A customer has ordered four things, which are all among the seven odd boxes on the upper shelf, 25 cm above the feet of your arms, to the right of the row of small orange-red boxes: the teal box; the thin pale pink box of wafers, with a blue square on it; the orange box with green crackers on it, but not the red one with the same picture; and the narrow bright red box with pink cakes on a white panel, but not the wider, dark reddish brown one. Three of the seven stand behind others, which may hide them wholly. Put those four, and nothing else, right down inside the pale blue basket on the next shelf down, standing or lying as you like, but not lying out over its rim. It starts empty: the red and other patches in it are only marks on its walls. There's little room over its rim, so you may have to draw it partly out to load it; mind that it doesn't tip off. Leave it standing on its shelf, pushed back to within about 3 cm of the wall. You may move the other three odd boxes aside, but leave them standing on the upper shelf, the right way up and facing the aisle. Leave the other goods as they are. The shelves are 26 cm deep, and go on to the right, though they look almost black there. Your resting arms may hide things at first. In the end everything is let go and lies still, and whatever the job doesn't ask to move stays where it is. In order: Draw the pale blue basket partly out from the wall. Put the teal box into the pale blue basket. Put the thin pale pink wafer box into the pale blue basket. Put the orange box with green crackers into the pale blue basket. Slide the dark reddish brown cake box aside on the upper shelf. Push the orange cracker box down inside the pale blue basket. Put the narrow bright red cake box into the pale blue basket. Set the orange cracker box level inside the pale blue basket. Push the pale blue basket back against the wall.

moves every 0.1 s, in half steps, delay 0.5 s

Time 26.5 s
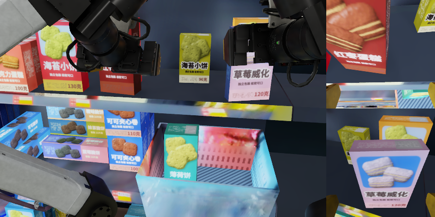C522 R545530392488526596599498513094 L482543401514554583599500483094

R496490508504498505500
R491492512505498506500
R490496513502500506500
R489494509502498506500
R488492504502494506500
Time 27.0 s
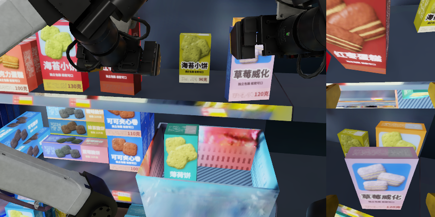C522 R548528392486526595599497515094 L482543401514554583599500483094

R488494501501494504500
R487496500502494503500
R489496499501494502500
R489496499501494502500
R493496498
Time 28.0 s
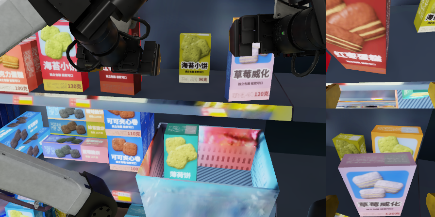C522 R548527395489524596599499511094 L482543401514554583599500483094

R487498513498494501500
R477498526498490501500
R472498530500490500500
R475502530499492498500
R481504528499494498500
R491502520
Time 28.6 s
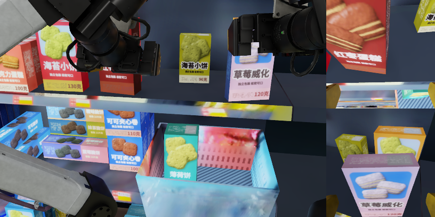C522 R547527395487524596599499514094 L482543401514554583599500483094

R495502519
R495502519500500500500
R497504522
R500504520
R505502516500504500500
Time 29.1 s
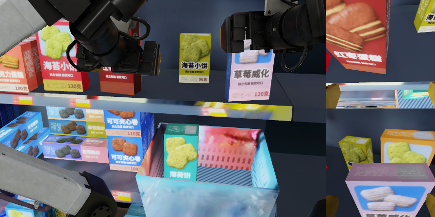C522 R544527400484525596599500516094 L482543401514554583599500483094

R508498514
R503498510
R502500509
R499500506
R501500504
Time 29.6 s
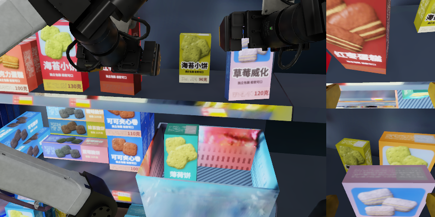C522 R545527403485525596599500516094 L482543401514554583599500484094

R501500504
R501500504
R501500504
hold
hold
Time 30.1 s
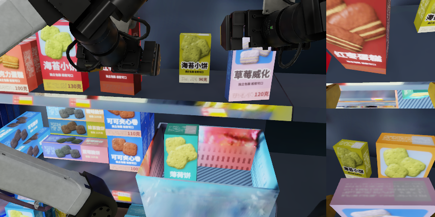C522 R545526403485525596599500515094 L482543401514554583599500484094

hold
hold
R506500501501502502494
R510498503500506500494
R508502501500506500489
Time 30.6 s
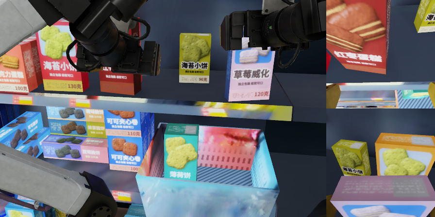C522 R545527404486525596599500515094 L482543401514554583599500484094

R507504499499504498489
R517492492497508500489
R525480483496514498489
R530480461492516503489
R531482440492518509494
R517484425494510515494
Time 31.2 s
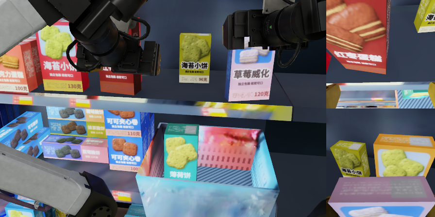C522 R546526404487524596599500514087 L482543401514554583599500484094

R510484423495506517494
R506510439500506516504
R506540459501510514500
R501568482504516512500
R497574492508518514500
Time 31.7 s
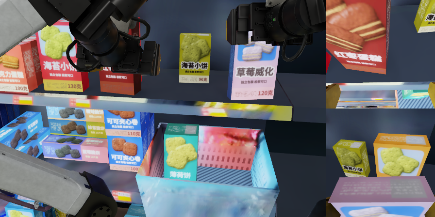C522 R546524400488527596599501512082 L482543401514554583599500484094

R497570500511518514500
R496562501512518516500
R501536502512516516500
R501536502511516514500
R501544502511516514500
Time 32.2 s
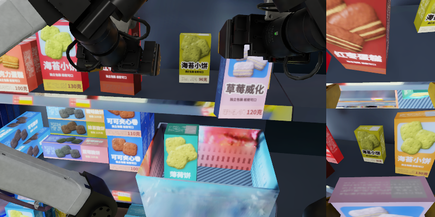C522 R539531388479529593598509519082 L482543401514554583599500484094

R503538500511514511500
R500544500511512507500
R497546502511514507500
R498546504511512504500
R498556504511512501500
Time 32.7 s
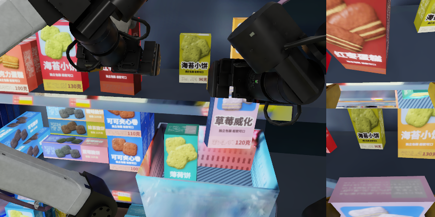C522 R536546388484527595598510514082 L482543401514554583599500484094

R500558503512512503500
R501540502512510506500
R510542513512516499500
R521542524512520496500
R523534523511520494500
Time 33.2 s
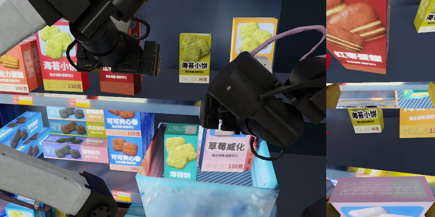C522 R533560388488526596599509510082 L482543401514554583599500484094

R527528535507522492500
R524516540505520496500
R526520543503522495500
R514518530501512494500
R506514523501508494500
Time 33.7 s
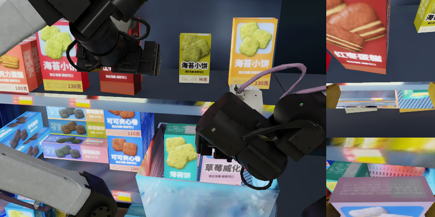C522 R534574389494525597600506505082 L482543401514554583599500484094

R508512519502508496500
R512512516503508498500
R513512513502508496500
R511510511500506497500
R510508510502506496500
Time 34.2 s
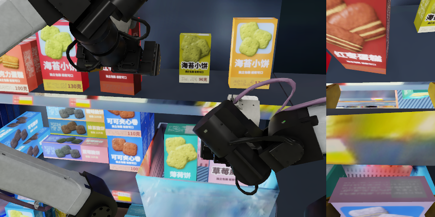C522 R538579396507525597600503492082 L482543401514554583599500484094

R512510509502506496500
R512510509502506496500
R509506505500506497500
R507502502
R506500501
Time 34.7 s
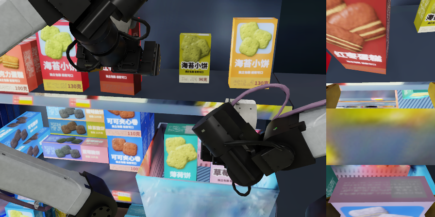C522 R539583400512525596599501488082 L482543401514554583599500484094

R506496501
R507496499
R506496498
R506496498
R506496498
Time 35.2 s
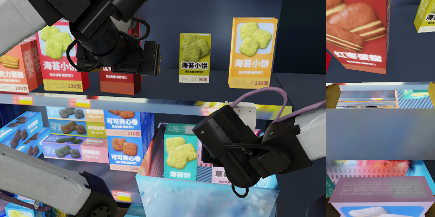C522 R540585401514526596599500486082 L482543401514554583599500484094

R506496498
R504496499
R504494499
R503494500
R501496502
R500496500
R498496501
R498496501
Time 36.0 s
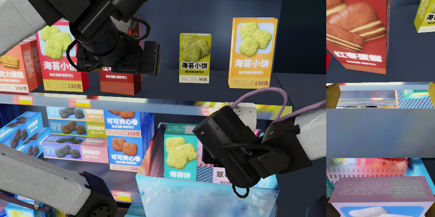C522 R541585401515526595599499485082 L482543401514554583599500484094

hold
hold
hold
hold
hold
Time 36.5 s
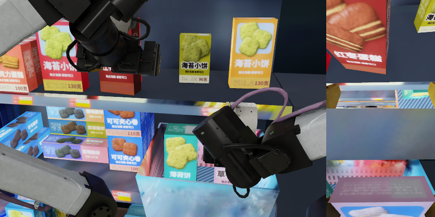C522 R542585401516525595599499484082 L482543401514554583599500484094

hold
R497506502502498503500 L512490496503518498500
R497514502 L522480493505534496500
R498522501 L527462492511548494500
R504532499498500497500 L531446491519558495500
R506530498497500492500 L538444493523558497500
R508526497497500492500 L549444492528560500500
R512524496495500491514 L562448492531564501500
R513526494494502489513 L558448493534558498500
R513504490498502494509 L540450499535548493500
R512482483502504496500 L537456504534546488500
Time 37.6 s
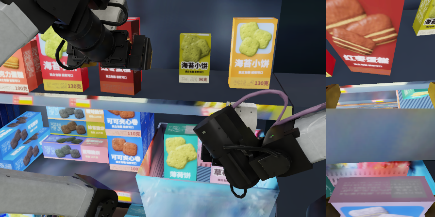C522 R540585402515523596599502484082 L478539402519551584598497480094

R512470480502504496500 L514464514533536484500
R512468480501504494500 L500472523532530482500
R516486485497504490500 L496478521528524483500
R516482475499500486500 L503474520526514487500
R513468464503494485500 L509464521525506496500
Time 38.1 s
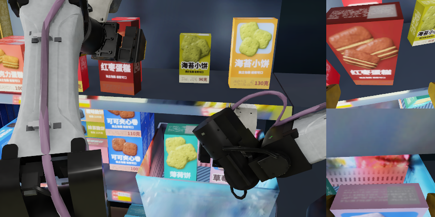C522 R541584401516523596599502483094 L476534403526540588596500471094

R504448456510486487500 L510458520523502500500
R502438455514482489500 L506454518521500504500
R504438466511484481500 L501468512514500502500
R504436479504486476500 L502482506508502501500
R502436499497490477500 L503488500506504501500
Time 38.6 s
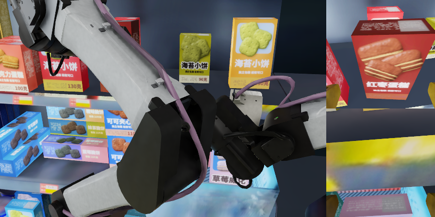C522 R541576398516520597598504483094 L472533408531528591595495469094

R497440510491490482500 L506488498506504501500
R499444521486490483500 L507490499506506501500
R497442528486488486500 L509490498506506501500
R494454525487484487500 L507490499507506502500
R490454529490482487500 L507488499507506502500
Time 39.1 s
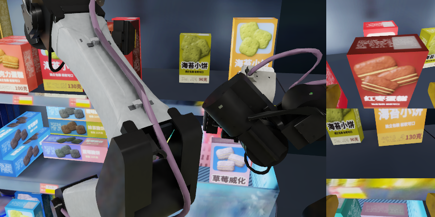C522 R540559392505512599600508494094 L473529411531522592595498468094

R487454536492482486500 L509490498504506502500
R488448540493482488500 L508492497504506502500
R492446545495484491500 L506494498
R493450546497486492500 L506494498
R495458545497488492500 L502496499
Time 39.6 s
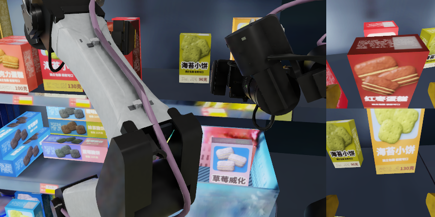C522 R543543396506514599600505494094 L473529411531521593595498468094

R482476532498486494500
R481484528498486494500
R487490528499490496500
R492484529499492498500
R491484527500494500500
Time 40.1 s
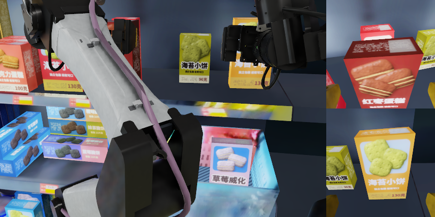C522 R549530404508514599600504491094 L474528411534520592594498466094

R486490521500490500500
R483502521499490498500
R482512522498492497500
R480518523498492497500
R481522525496492495500
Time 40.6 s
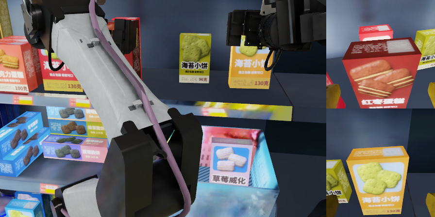C522 R552524409510513599599502489094 L474528410534519592594499465094

R483526524496494495500
R481528520495492497500
R476530519493492495500
R478528515493492495500
R480528513493490495500
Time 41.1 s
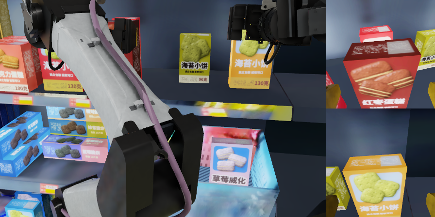C522 R553522411512512599599502488094 L474527410534519592594500465094

R481526512495490497500
R480526510495492497500
R482522509495492497500
R487512506496494498500
R492506503
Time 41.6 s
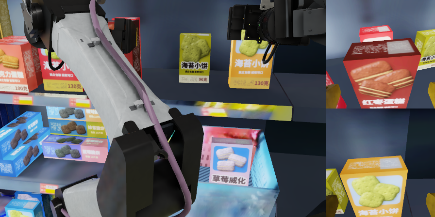C522 R553522413513512599599502487094 L474527410534519592594500465094

R496502501
hold
hold
hold
R503494513503498500500 L487496510500482497500
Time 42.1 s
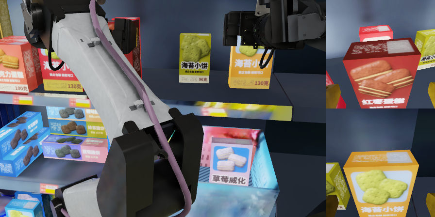C522 R551526414510514599600500490094 L474527410534519592594499465094

R504488530504492502500 L476492521502464496500
R506488536504494502500 L485494530502470499500
R499490531503494500500 L481498538502474499500
R493490521503494500500 L472504542500476497500
R496488518 L478508543499482498500
R502484516 L489508537499490498500
